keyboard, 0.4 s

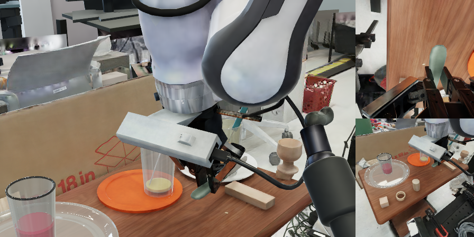R 48 354 672, 18 94 30, -85 -1 53, 18. Camera 434, 0 35 94, 100 0 0

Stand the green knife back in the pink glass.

> a52 r59 s35 k13 q3 j7 x18
